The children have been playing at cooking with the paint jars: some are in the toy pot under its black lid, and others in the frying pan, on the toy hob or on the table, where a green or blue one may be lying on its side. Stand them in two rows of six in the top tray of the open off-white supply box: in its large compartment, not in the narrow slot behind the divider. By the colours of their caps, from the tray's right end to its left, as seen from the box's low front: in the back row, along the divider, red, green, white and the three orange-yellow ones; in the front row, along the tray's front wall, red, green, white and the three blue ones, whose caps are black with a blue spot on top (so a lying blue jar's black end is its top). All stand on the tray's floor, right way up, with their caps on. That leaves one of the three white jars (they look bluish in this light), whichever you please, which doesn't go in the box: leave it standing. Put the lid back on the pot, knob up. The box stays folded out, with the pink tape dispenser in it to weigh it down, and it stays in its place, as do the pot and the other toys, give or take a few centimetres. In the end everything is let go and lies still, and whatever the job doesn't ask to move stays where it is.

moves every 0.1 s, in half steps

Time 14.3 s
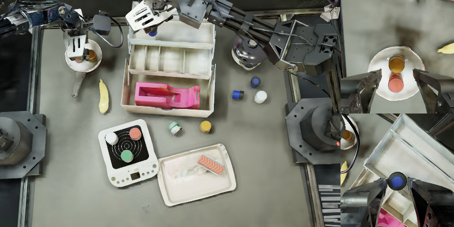C573 R492684371482596522418498443030 L438720369513599500486502599051

R500492500
R500494500
hold
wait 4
R499510502 L500510500
R499518502499500497490 L502518497501502503500
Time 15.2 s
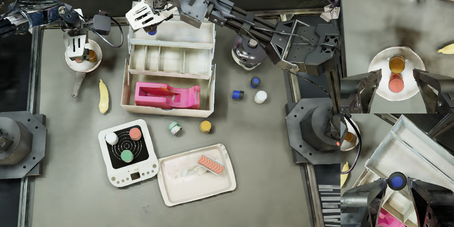C573 R492683371481595523418497443030 L438720369514599501486501599051

R501518503 L501534496
R502516501 L498548492
R502516501 L498546489
R502516501 L497538486
R502516501 L496528485
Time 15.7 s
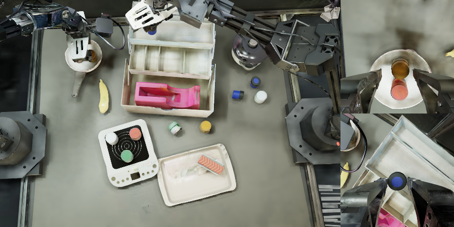C573 R492683371481595523418497443030 L438724370513599503486499599051

R502516501 L496522485
R502526501 L494516487
R500538500497500493490 L496516485
R500550500497500493490 L496516485
R499554497497500493490 L496516485
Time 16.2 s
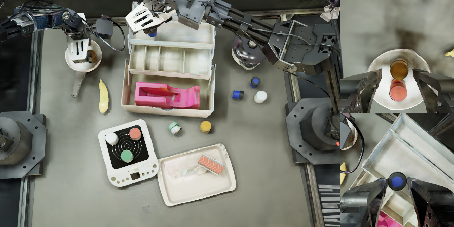C573 R492687371482596523418498443030 L438726370513599502486500599051

R499546497496498495490 L498512489
R502540497496498495490 L499506494
R501530498 L499504497500502500469
R501520498 L499504497500502500469
R501518496499500497514 L500502500500500500481
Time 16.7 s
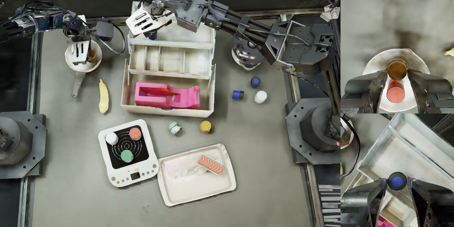C573 R492691371483596522418499443031 L438727369513599501487501599031

R501518496 L500502500500500500489
R501516496 L500502500500500500489
R501514496498498496492 L500502500500500500489
R498490499500498500491 L503484507501500498490
R494466498501498503494 L507466512504500498490
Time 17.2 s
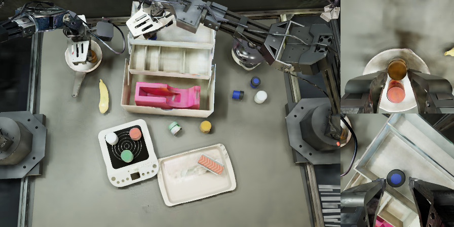C573 R492692371485596522417499444035 L438727368512599500488501599031

R506436499 L508434513
R519422493502500504500 L512402515508502496490
R553434482504502505500 L526378515505512496490
R582438475506504506500 L539366517505522496490
R610460468506506506506 L564362519504538498490
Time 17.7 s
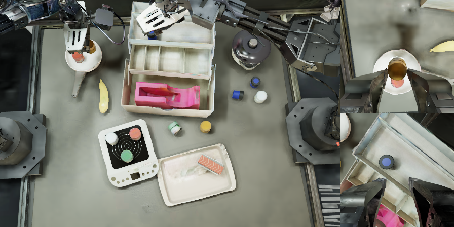C573 R502683368485596523417500445035 L442708369512599499497502600031

R629482462505506503506 L579362522507548497490
R639492461505508503507 L591364522506554499490
R644498464505508503500 L594370525503556499490
R644510464505508503506 L596386526504558498490
R642520465505508503500 L596400526504558498490
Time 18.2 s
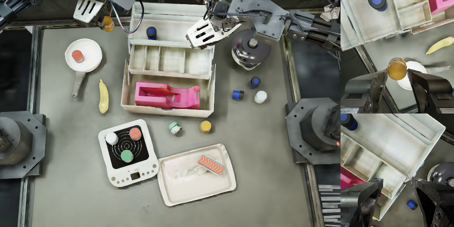C573 R532683359484595527414499449045 L462683374511599494540501592031

R640544464505508503500 L597428524503558495490
R639564465506508502500 L595448523503556495490
R639586465504508501500 L585472521503548495490
R637598464504508501500 L570482518505542496490
R620604468504506501500 L545504511505528496490
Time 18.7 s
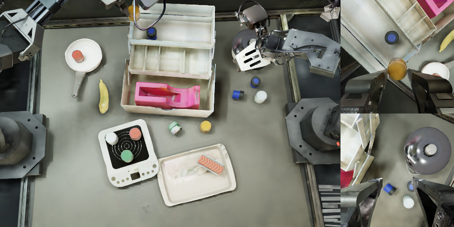C573 R562698351483593532411499454046 L480680378508599490572501570031

R603606473503506499500 L529520507503516495490
R570600482 L513518506503506495490
R543590490 L505516503
R521566495
R512552496 L500490500
